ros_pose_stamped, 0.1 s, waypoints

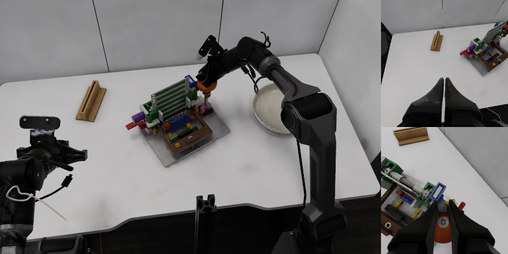R 488 -74 182, 36 54 -76, 84 -54 1, 16. L 198 284 295, 71 -10 -70, -14 -99 0, 0. Camera -291 43 1039, 57 -6 -82, -10 -99 0
right_pose: {position: {x: 0.4883, y: -0.0740, z: 0.1819}, orientation: {x: -0.823, y: -0.451, z: -0.306, w: 0.163}}
right_gripper: {position: 0.0158}
left_pose: {position: {x: 0.1978, y: 0.2837, z: 0.2953}, orientation: {x: 0.919, y: -0.063, z: 0.389, w: 0.029}}
left_gripper: {position: 0.0000}

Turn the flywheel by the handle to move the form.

right_pose: {position: {x: 0.4980, y: -0.0848, z: 0.1816}, orientation: {x: -0.825, y: -0.448, z: -0.302, w: 0.164}}
right_gripper: {position: 0.0109}
left_pose: {position: {x: 0.1972, y: 0.2837, z: 0.2961}, orientation: {x: 0.919, y: -0.061, z: 0.389, w: 0.031}}
